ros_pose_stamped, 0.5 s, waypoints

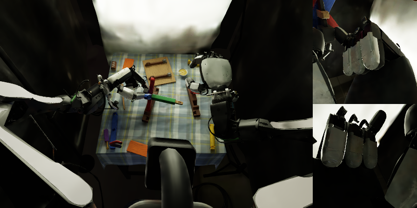R 433 -84 213, 44 84 -31, -80 20 -57, 31, tips 45 101 68, 46 43 73, 24 75 6, 38 73 -9, 50 73 -26. L 426 78 98, -24 -97 7, 97 -24 4, 16, tips 39 -93 70, 39 -50 72, 23 -73 11, 38 -73 -4, 48 -73 -18. Camera -12 25 755, 50 1 -86, 3 -100 1
right_pose: {position: {x: 0.4328, y: -0.0841, z: 0.2131}, orientation: {x: -0.620, y: 0.522, z: 0.130, w: 0.571}}
right_gripper: {position: 0.0312}
right_thumb: {thumb_x: 0.0445, thumb_y: 0.1008, thumb_z: 0.0677}
right_index: {index_x: 0.0460, index_y: 0.0434, index_z: 0.0733}
right_middle: {middle_x: 0.0239, middle_y: 0.0755, middle_z: 0.0056}
right_ring: {ring_x: 0.0382, ring_y: 0.0729, ring_z: -0.0088}
right_little: {little_x: 0.0496, little_y: 0.0727, little_z: -0.0260}
left_pose: {position: {x: 0.4258, y: 0.0782, z: 0.0977}, orientation: {x: 0.546, y: 0.408, z: -0.567, w: 0.462}}
left_gripper: {position: 0.0160}
left_thumb: {thumb_x: 0.0387, thumb_y: -0.0928, thumb_z: 0.0702}
left_index: {index_x: 0.0389, index_y: -0.0497, index_z: 0.0724}
left_middle: {middle_x: 0.0229, middle_y: -0.0727, middle_z: 0.0113}
left_ring: {ring_x: 0.0382, ring_y: -0.0726, ring_z: -0.0035}
left_little: {little_x: 0.0476, little_y: -0.0731, little_z: -0.0183}

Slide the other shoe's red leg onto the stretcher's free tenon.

right_pose: {position: {x: 0.4446, y: -0.1115, z: 0.1965}, orientation: {x: -0.732, y: 0.381, z: 0.085, w: 0.558}}
right_gripper: {position: 0.0366}
right_thumb: {thumb_x: 0.0446, thumb_y: 0.1002, thumb_z: 0.0675}
right_index: {index_x: 0.0460, index_y: 0.0439, index_z: 0.0731}
left_pose: {position: {x: 0.4258, y: 0.0782, z: 0.0978}, orientation: {x: 0.546, y: 0.408, z: -0.567, w: 0.462}}
left_gripper: {position: 0.0000}
left_thumb: {thumb_x: 0.0388, thumb_y: -0.0929, thumb_z: 0.0702}
left_index: {index_x: 0.0389, index_y: -0.0496, index_z: 0.0725}
